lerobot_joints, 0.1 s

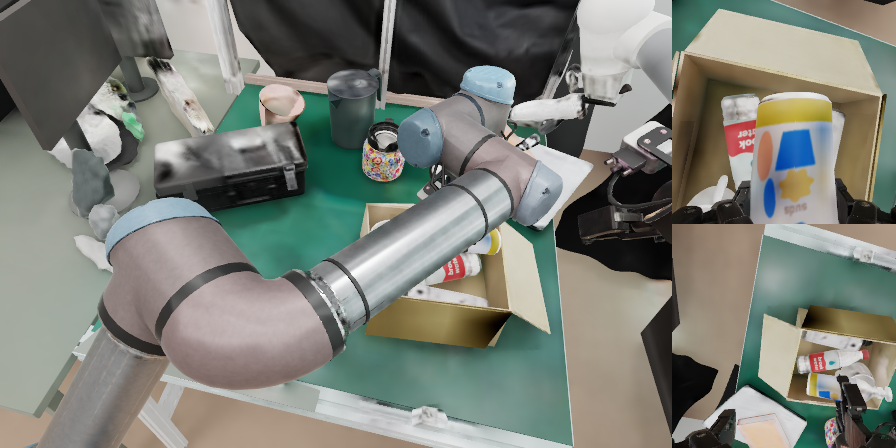R joints 45 -127 110 -94 -70 -41, 375 -357 433, 49 1 -87, -1 100 0, 87. L joints 39 -47 48 -87 -97 216, 558 -227 200, -13 0 -99, -99 -5 13, 65. Camera 0 -1 892, 65 0 -76, 0 -100 0
{"right_j1.pos": 45.3, "right_j2.pos": -126.8, "right_j3.pos": 109.7, "right_j4.pos": -93.8, "right_j5.pos": -69.7, "right_j6.pos": -40.7, "right_grip.pos": 100, "left_j1.pos": 38.7, "left_j2.pos": -46.5, "left_j3.pos": 48.2, "left_j4.pos": -87.4, "left_j5.pos": -96.6, "left_j6.pos": 216.4, "left_grip.pos": 74}

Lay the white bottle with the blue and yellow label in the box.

{"right_j1.pos": 45.3, "right_j2.pos": -126.8, "right_j3.pos": 109.7, "right_j4.pos": -93.8, "right_j5.pos": -69.7, "right_j6.pos": -40.7, "right_grip.pos": 100, "left_j1.pos": 38.4, "left_j2.pos": -45.1, "left_j3.pos": 48.4, "left_j4.pos": -87.2, "left_j5.pos": -95.8, "left_j6.pos": 216.0, "left_grip.pos": 29}
